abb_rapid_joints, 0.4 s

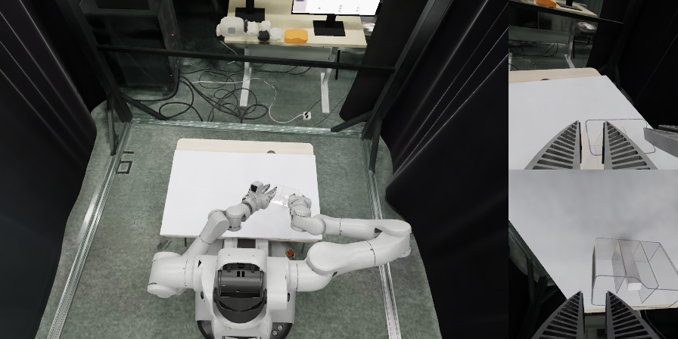R joints 16 -79 -131 -146 -81 -12 70, 469 -246 111, 66 -11 -74, 17 99 0, 29. L joints 71 13 33 -131 -45 58 34, 496 -115 142, 69 -48 -53, -45 -87 21, 29. Camera -199 -25 1470, 51 0 -86, 3 -100 2
T_ROB_R: MoveAbsJ [16.1,-78.7,-131.0,-145.9,-80.6,-11.8,70.0], vmax, fine, tool0;
T_ROB_R: g_MoveTo 29.4;
T_ROB_L: MoveAbsJ [71.4,12.9,32.9,-130.5,-45.0,58.3,33.7], vmax, fine, tool0;
T_ROB_L: g_MoveTo 29.0;

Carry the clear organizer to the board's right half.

T_ROB_R: MoveAbsJ [17.0,-81.3,-131.8,-149.8,-82.3,-10.9,72.1], vmax, fine, tool0;
T_ROB_R: g_MoveTo 30.1;
T_ROB_L: MoveAbsJ [73.6,13.1,31.4,-134.9,-46.6,61.2,35.2], vmax, fine, tool0;
T_ROB_L: g_MoveTo 30.3;
